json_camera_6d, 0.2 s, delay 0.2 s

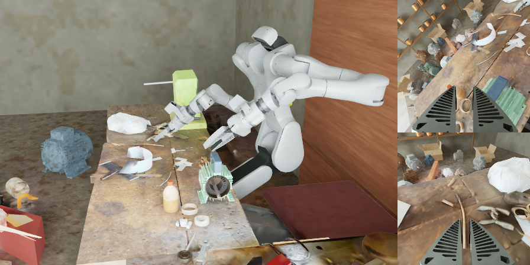R -214 28 2257, -71 56 42, 27 -33 90, 18. L 44 50 1637, -74 58 35, 55 22 80, 37. Camera 844, 0 -94 -34
{"right": {"position": [-0.214, 0.028, 2.257], "rotation": [-0.647, -0.757, -0.089, 0.266, -0.334, 0.904], "gripper": 0.018}, "left": {"position": [0.044, 0.050, 1.637], "rotation": [-0.392, -0.783, 0.484, 0.552, 0.220, 0.804], "gripper": 0.037}}

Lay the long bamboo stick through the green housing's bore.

{"right": {"position": [-0.222, 0.044, 2.265], "rotation": [-0.646, -0.758, -0.093, 0.259, -0.332, 0.907], "gripper": 0.017}, "left": {"position": [0.044, 0.050, 1.637], "rotation": [-0.392, -0.783, 0.483, 0.552, 0.220, 0.804], "gripper": 0.038}}
